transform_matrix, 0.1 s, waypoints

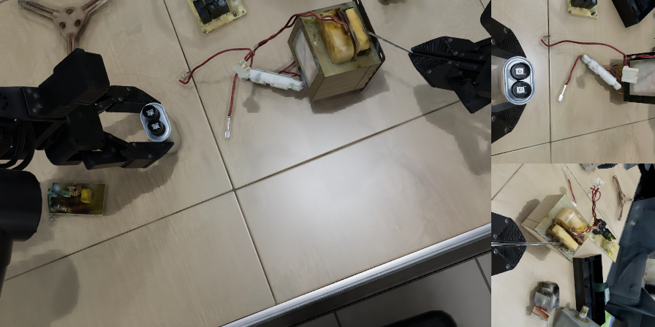R 422 -236 102, 58 48 -65, 64 -77 0, 2. L 467 105 44, 3 -57 -82, -100 -5 0, 54. Camera 151 -66 901, 26 8 -96, -28 -95 -16
right matrix: 0.504 0.636 0.584 0.422 0.415 -0.772 0.482 -0.236 0.757 -0.001 -0.653 0.102; gripper: 0.002
left matrix: 0.044 -0.999 0.031 0.467 -0.819 -0.054 -0.572 0.105 0.573 0.000 -0.820 0.044; gripper: 0.054

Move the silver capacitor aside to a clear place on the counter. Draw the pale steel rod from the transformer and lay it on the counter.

right matrix: 0.504 0.635 0.585 0.413 0.416 -0.772 0.481 -0.244 0.757 0.001 -0.653 0.104; gripper: 0.000
left matrix: 0.037 -0.999 0.031 0.467 -0.819 -0.048 -0.572 0.105 0.573 -0.004 -0.819 0.054; gripper: 0.014
